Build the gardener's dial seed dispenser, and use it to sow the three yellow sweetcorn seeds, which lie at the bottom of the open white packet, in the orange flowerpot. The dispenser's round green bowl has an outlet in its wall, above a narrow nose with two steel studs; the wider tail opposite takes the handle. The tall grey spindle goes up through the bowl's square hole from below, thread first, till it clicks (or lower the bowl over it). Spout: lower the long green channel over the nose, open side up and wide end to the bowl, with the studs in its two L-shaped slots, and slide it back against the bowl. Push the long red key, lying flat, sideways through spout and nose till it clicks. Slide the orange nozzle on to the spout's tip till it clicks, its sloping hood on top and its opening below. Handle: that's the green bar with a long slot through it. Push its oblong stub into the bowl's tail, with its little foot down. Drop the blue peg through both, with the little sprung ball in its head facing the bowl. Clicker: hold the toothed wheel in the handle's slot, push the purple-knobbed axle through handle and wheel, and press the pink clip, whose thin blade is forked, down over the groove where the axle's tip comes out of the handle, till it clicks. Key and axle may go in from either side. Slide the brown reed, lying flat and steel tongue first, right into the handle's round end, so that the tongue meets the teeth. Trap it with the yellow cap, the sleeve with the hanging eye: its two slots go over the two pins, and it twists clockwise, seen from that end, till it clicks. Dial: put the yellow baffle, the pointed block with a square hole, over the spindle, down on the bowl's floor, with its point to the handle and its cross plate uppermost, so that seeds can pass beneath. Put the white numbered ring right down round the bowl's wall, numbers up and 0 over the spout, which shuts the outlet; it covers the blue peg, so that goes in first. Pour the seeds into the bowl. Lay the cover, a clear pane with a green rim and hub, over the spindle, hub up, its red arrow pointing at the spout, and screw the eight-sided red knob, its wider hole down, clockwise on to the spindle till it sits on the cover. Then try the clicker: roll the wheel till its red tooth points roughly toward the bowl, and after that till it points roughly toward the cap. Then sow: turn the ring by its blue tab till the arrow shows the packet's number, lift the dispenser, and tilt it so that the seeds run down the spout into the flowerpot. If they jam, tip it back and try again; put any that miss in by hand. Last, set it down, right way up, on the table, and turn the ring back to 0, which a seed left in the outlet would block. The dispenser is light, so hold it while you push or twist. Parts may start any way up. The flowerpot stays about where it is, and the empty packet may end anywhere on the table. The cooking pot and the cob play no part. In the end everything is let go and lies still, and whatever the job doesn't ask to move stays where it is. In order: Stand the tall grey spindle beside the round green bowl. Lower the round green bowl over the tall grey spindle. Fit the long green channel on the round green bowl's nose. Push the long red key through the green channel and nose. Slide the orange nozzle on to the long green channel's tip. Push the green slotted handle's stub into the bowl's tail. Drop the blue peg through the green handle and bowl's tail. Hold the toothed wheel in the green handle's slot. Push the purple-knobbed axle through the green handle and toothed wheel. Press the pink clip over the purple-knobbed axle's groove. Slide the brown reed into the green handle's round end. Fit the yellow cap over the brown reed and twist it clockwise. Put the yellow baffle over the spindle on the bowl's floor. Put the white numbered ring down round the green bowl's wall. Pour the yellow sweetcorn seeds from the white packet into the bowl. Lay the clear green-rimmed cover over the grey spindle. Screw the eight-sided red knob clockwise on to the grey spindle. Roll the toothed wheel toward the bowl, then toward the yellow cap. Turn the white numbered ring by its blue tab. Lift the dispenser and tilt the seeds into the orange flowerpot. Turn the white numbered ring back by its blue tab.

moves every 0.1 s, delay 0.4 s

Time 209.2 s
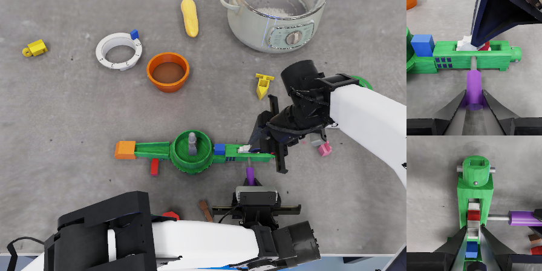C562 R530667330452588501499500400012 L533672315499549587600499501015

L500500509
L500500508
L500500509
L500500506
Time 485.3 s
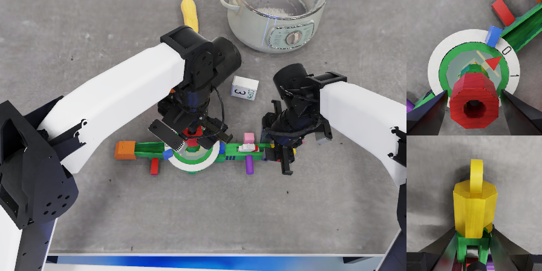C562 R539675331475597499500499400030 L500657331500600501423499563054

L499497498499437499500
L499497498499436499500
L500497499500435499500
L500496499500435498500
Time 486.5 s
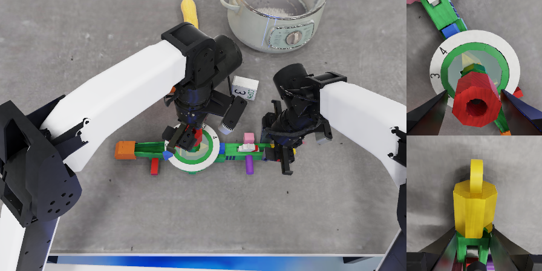C562 R539675331475597499500499400030 L501656330498600501464500407054

L502496500501435497500
L502496500501435497500
L502496501501435497500
L503495501501435497500
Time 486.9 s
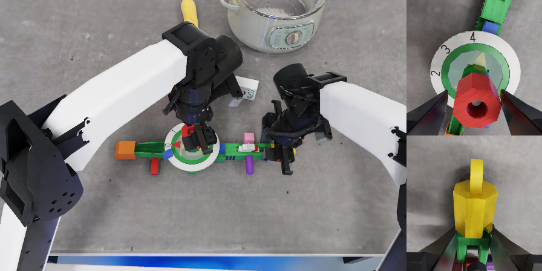C562 R539675331475597499500499400030 L502656330497600500541501409054

L502495501501435498500
L502495501501436498500
L502495501501436498500
L502495502501435498500
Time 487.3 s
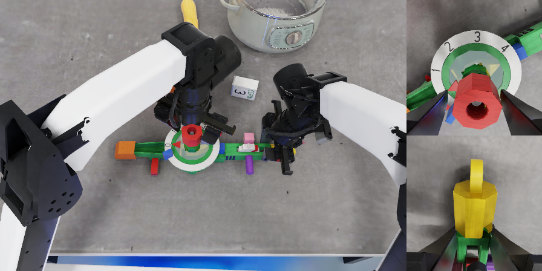C562 R539675331475597499500499400030 L502656331497600498593502464054

L501495502501435498500
L500495502501435499500
L500495501502435499500
L500495501501435499500
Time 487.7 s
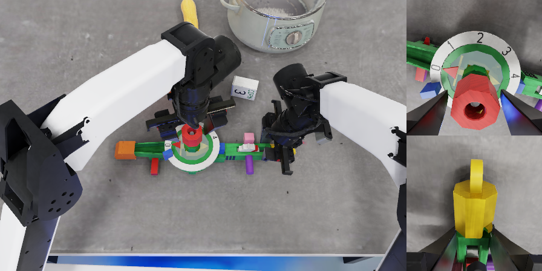C562 R539675331475597499500499400030 L502656331499600498591502540054

L500495501501435499500
L500496501501458499500
L500495501501481499500
L500496500501495500460
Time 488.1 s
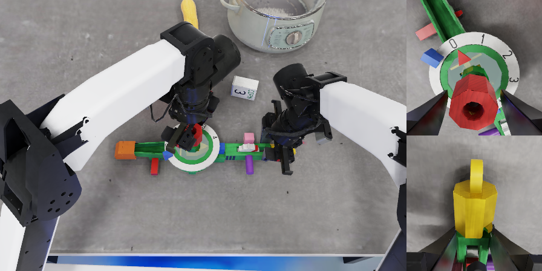C562 R539675331475597499500499400030 L501656332500600498545502589054

L500496500501498500460
L499495500501499500460
L499496500501499500461
L499496500501499500461
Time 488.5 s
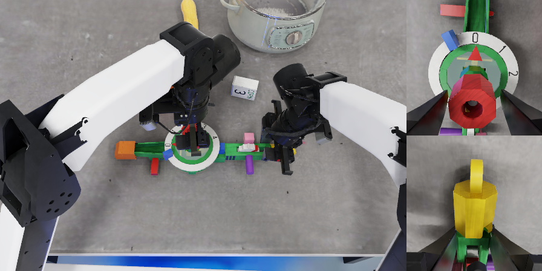C562 R539675331475597499500499400030 L500656332500600499492501600047

L500495500501499500461
L500495500
L499496500
L499496500
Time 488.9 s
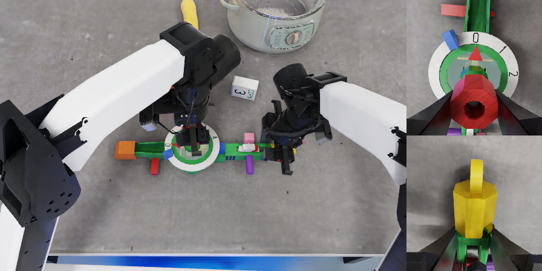C562 R539675331475597499500499400030 L500656332500600499491501600040

L499496500
L499496500
L499496500
L499496500
L499496500
L499498500
L500499499
hold
L500499500500521500490
L500499500500542500490
L500500500500556500490
L500500500500559500490
L500500501500560500490
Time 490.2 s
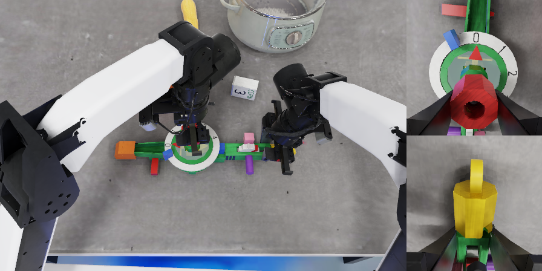C562 R539675331475597499500499400030 L500655332500600500493500600040

L500501501500560500490
L500501501500560500490
L500501501500560500490
L500501501500560500490
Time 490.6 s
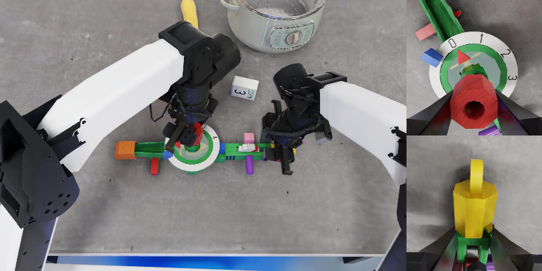C562 R539675331475597499500499400030 L501655332500600499554501584040

L501501501500560500490
L501501501501560500490
L501500502501560500490
L501500502501560500490
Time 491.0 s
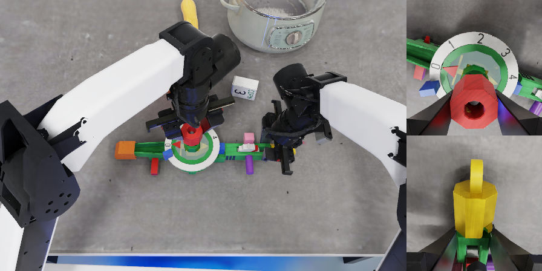C562 R539675331475597499500499400030 L502655331499600499596501527040

L502500502501561500490
L502500502500561500490
L502500501500561500490
L502501501500560499490
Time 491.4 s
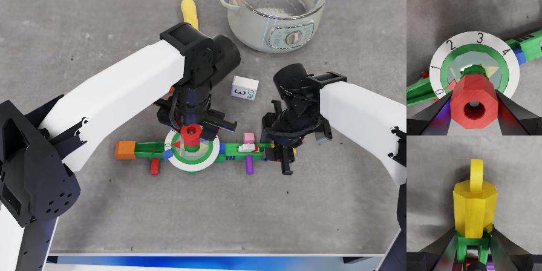C562 R539675331475597499500499400030 L502656330499600499590501456040

L502501501500561499490
L503501500500561499490
L503502500500560500490
L502502500500560500490
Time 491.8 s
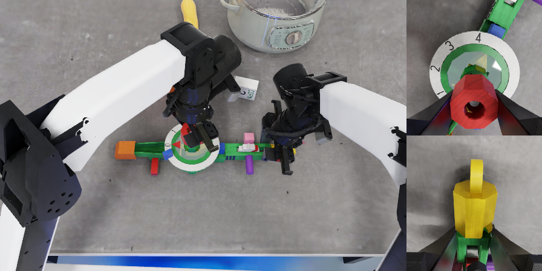C562 R539675331475597499500499400030 L502656330498600500537500407040

L502502500500561500490
L502502500499561500490
L502502500499560500490
L502503500499560500490
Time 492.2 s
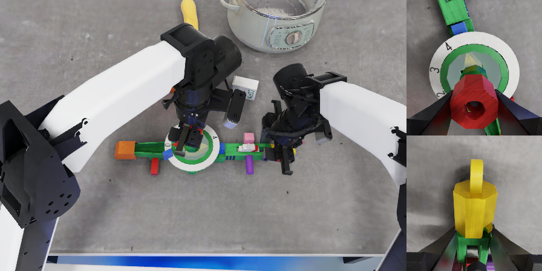C562 R539675331475597499500499400030 L501656329498600501465500406040

L501503500499561500490
L501503499499560500490
L501503499499560500490
L501504500499560500490
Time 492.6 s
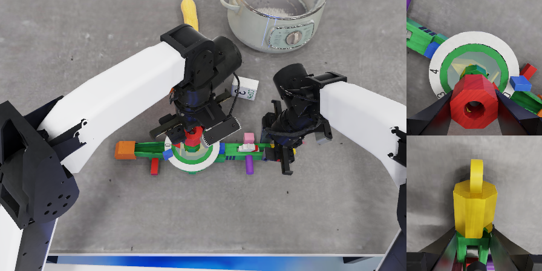C562 R539675331475597499500499400030 L500656330499600501411500454040

L501504500499561500490
L500504500499539500490
L500504500499518500490
L500504500499505500490
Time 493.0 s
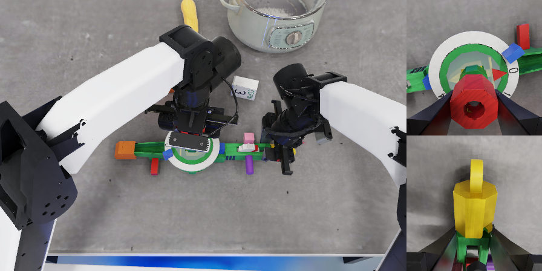C562 R539675331475597499500499400030 L500656330500600502403499525040

L500504500
L500504500
L500504500
L500504500
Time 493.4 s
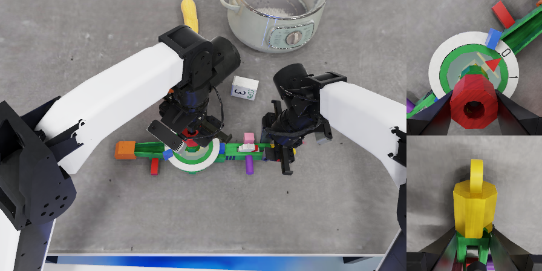C562 R539675331475597499500499400030 L500656331500600501422500563040

L500503500
L500503500
L500503500
L500503500
L500503500
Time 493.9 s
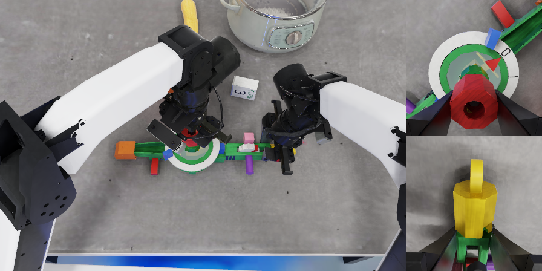C562 R539675331475597499500499400030 L500656331501600501423500564040

L500503500
L500496500
L500488500
L500482500
L500477499
L499483499
L499491498
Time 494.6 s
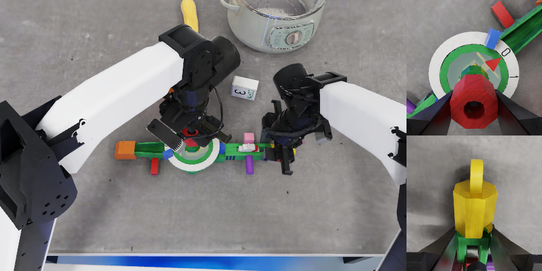C562 R539675331475597499500499400030 L500656331500600500423500564040

L499495498
L500495498
L500495498
L500495498
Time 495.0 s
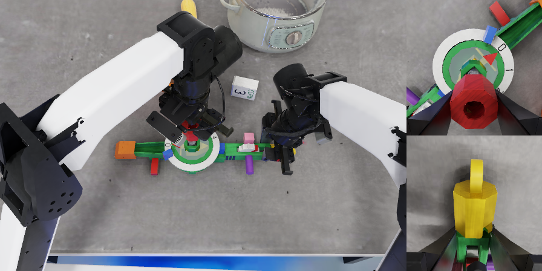C562 R539675331475597499500499400030 L500651331500600500423500564040

L500495499
L500495499
L500494499
L500494499
L500494498
L500495498
L500495498
R500500500500500500514 L500495498
R500500500500500500514 L500495499
R500500500500500500512 L500495498
R501495503 L500495499
R501495503 L500495499
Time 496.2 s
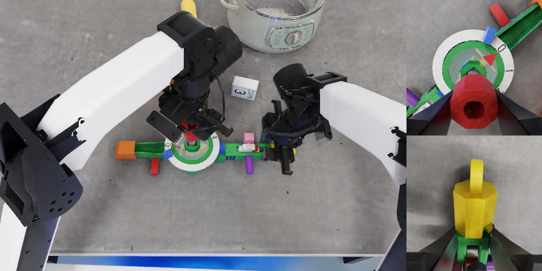C562 R539675331475597499500499400030 L500651331500600500423500564040

R501495503 L500495499
R500496502 L500495499
R504482502 L501484501501499495490
R507468502 L502473504502497490490
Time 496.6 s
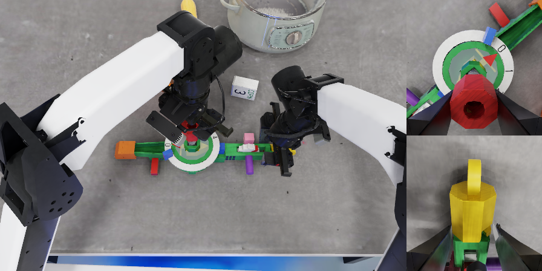C562 R539676330475597498500498400042 L500651331500600500423500564040

R502459504502498504500 L502473506503496485490
R496460504502496506500 L502480505503496483490
R494470502501496506500 L504489504502497486490
R491470504502495508500 L506490506502497486490
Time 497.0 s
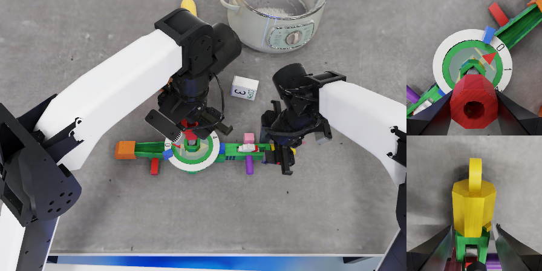C562 R539673331475597499500499400042 L500648332502600501422501563040

R486467506502494511500 L506489506502497484490
R485468508503494511500 L505489506503497484490
R484469507503493511500 L506488506503497484490
R483468507504493512500 L507488506503496483490
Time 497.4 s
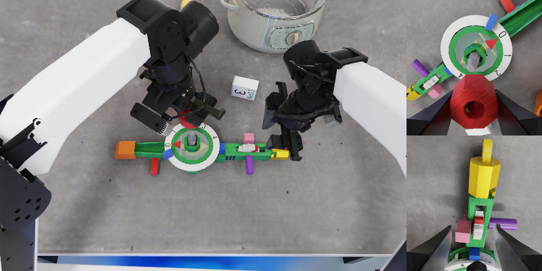C562 R538660333469595500504502400042 L499642334519598505420513559040

R485470507504494511500 L506489506502497485490
R484470507504494511506 L506487507502497484490
R483468508504493512506 L506488507502496482490
R484470507504494511500 L505488506502496484490
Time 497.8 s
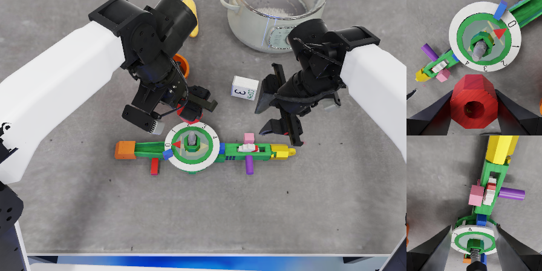C562 R532649336457590502511507401042 L500640335536593507422526557040

R484470507505494511500 L506486507502497483490
R483468508506494512500 L506486506501497482490
R484470507506494512500 L505487506501497484490
R483469507506494512500 L506485506501497483490
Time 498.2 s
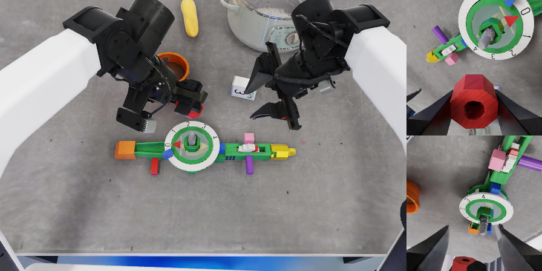C562 R526638340444583503517515403047 L501638337552585511425539553040

R481467508506494512500 L506485506501497482490
R483469507506495511500 L506485506501498483490
R483469507506495512505 L506484506501498483490
R482467508507495512505 L505484506501498482490
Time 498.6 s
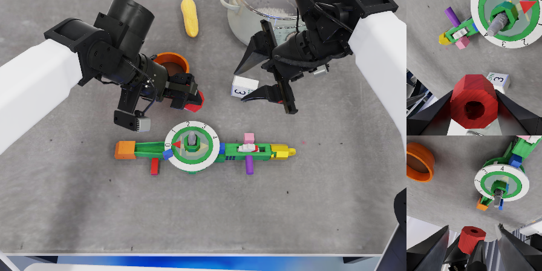C562 R521628343433575504521523405047 L502635339565574514431552551040

R483469507507495511500 L505484506501498483490
R490480503504497507500 L505482506501498481490
R496491501502498504500 L505480507501498478490
R499496501 L505479508501499476490
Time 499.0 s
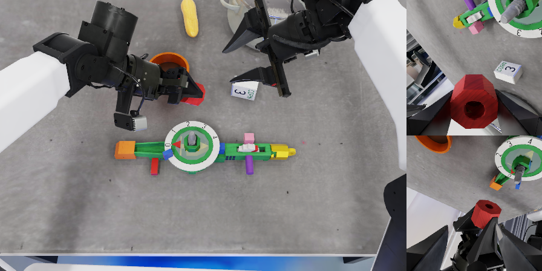C562 R515619346425566505522532408049 L503633341576563516438562548040

R499496501 L505477508501499475490
R500495501 L504476507501500475490
R500495501 L503476507501500475490
R500496500 L503477506501500477490
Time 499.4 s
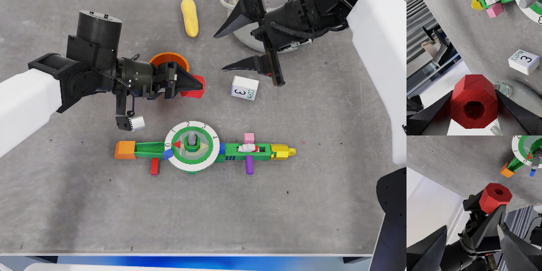C562 R511612347419559505523538410052 L504630343588543520453576545040

R500496501 L502478505501501480490
R500496501 L502480503501501483490
R500496501 L501482502500501485490
R500496500 L501483502500501485490
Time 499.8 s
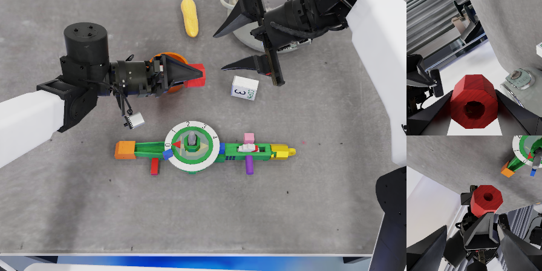C562 R511612348419559505523538411052 L505626346596516522475586544040

R500496500 L500484502500502484490
R500496501 L500487501500502488490
R500495501 L499489498501501494490
R500495501 L499491498
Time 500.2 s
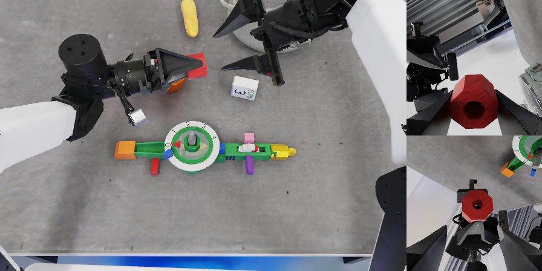C562 R511612348419559504523538411052 L506622349597497522493590543040

R500495501 L500494499
R500495500 L500496499
R500496500 L500496499
R500496500 L500496499
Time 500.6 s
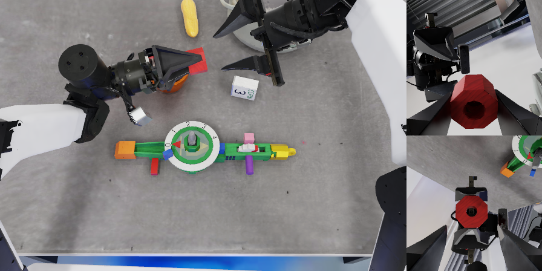C562 R511612348419559504523538410052 L506619349597487521503590543040

R500496500 L500496499
R500495501 L500496499
R500495501 L500496499
R500495501 L500497500
R500495500
R500495500
R500495501
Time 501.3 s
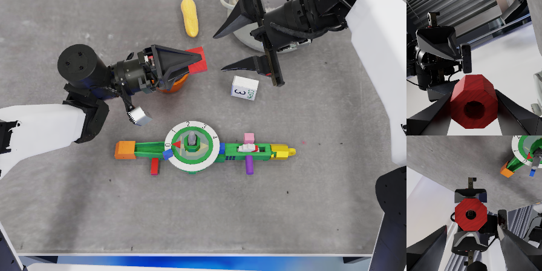C562 R511612348419559504523538410052 L506619349597486521504590543040

R492501501
R486506501
R485507502502501502500
R487503502503501502500
R491500504503501501500
R491500503
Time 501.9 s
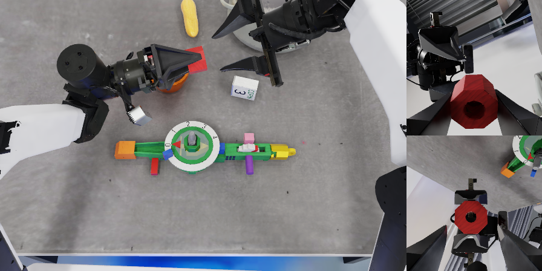C562 R510613348419559504523538411052 L506618349597486521504590543040

R494500502
R494501502
R494501503
R493501503
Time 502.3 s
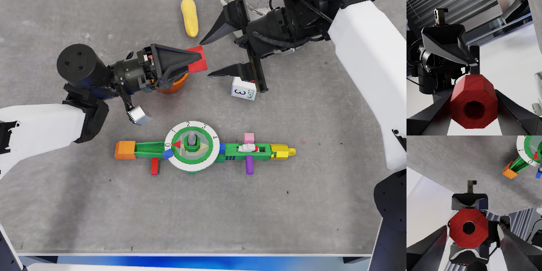C562 R505616348419558505523539411052 L506618349597486521504590543040

R493502503
R496501502
R498499502
R499497502
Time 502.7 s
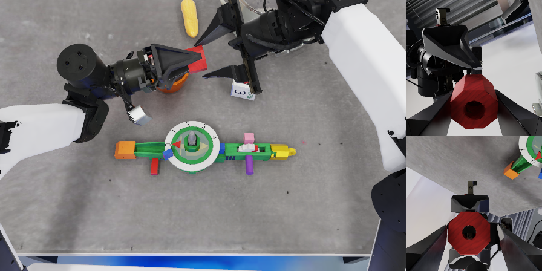C562 R503618348419558505523539411052 L506618349597486521504590543040

R499496502
R499496502
R499496502
R499496502
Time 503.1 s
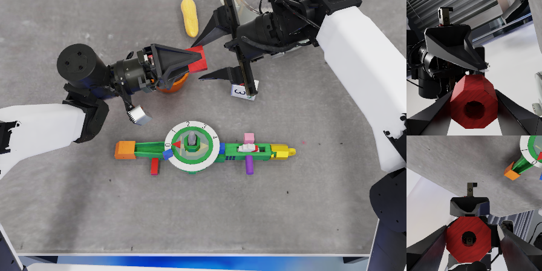C562 R502619348419559505523539411052 L506618349597486521504590544040

R499497502
R499497502
R500497501
R500497501
R500497501
R500497501
R500497501
R500497501
R500497501
R500498501
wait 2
R500499500500500501460
R500499500500500501460
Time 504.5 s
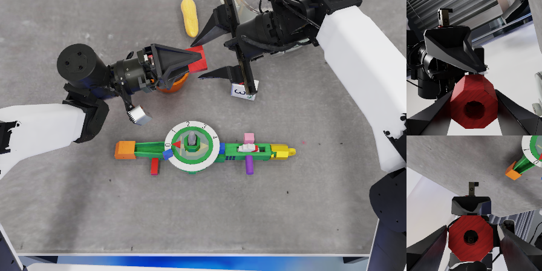C562 R502619348419558505523540411052 L506618349597486521504590544040

R500499500500500500461
R500499499500500500461
R500499499500500500461
hold
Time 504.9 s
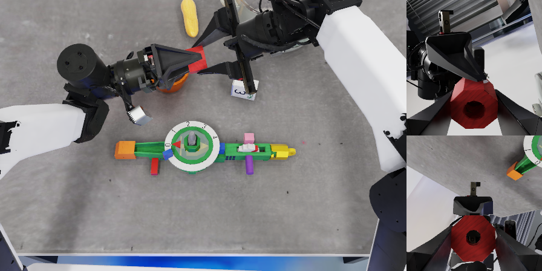C562 R502618348419558506522540411040 L506618349597486520504590543040

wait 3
L500500500500500500514
L499500500500500500512
L500500500500500500510
hold
hold
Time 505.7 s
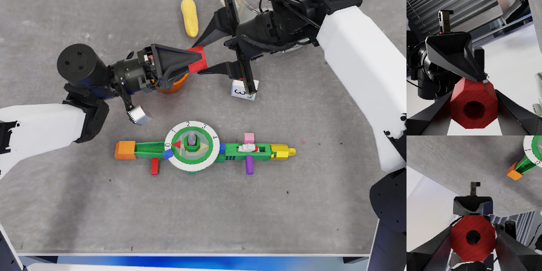C562 R502618348419558506522540411040 L507618349597486520504590544040

hold
L488503496
L476505494
L470506492
L470505490
L475506490494503501500
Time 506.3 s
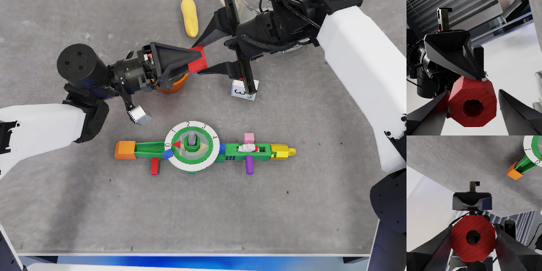C562 R502618348419558506522540411040 L506618349597485521504590544050

L479508491489504501500
L488509493482505501500
L493510494479504501500
L496510495477503501500
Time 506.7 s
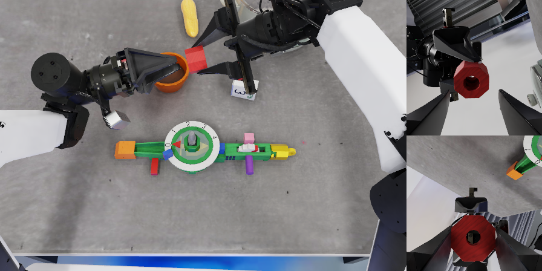C562 R502618348419558506522540411040 L495619348596485522504590543050

L496511496476503501500
L497511496475503501500
L497511495475502501500
L497511495475502501500
